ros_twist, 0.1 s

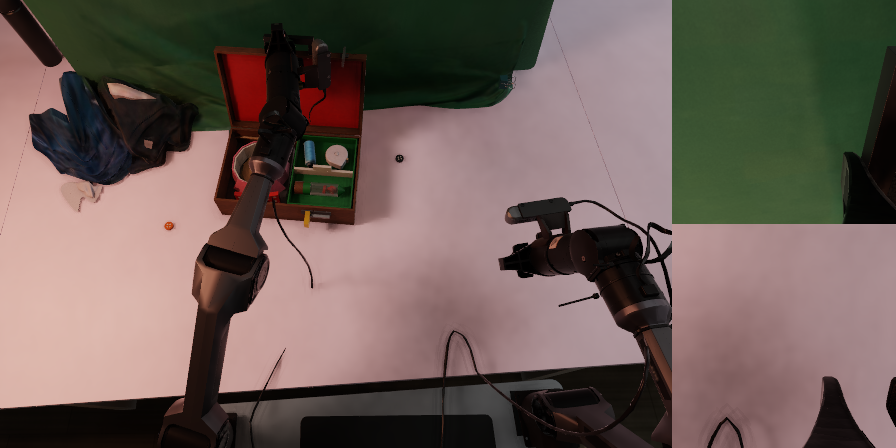R 246 -278 166, 30 2 -95, 9 -100 0, 32. L 685 131 280, 99 4 -13, -14 3 -99, 13. Camera -2 56 903, 42 -1 -91, -7 -100 -2

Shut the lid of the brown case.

right_twist: {linear: {x: 0.000, y: 0.000, z: 0.000}, angular: {x: 0.00, y: 0.00, z: 0.00}}
right_gripper: {position: 0.032}
left_twist: {linear: {x: -0.051, y: 0.010, z: 0.007}, angular: {x: 0.00, y: 0.18, z: 0.00}}
left_gripper: {position: 0.008}
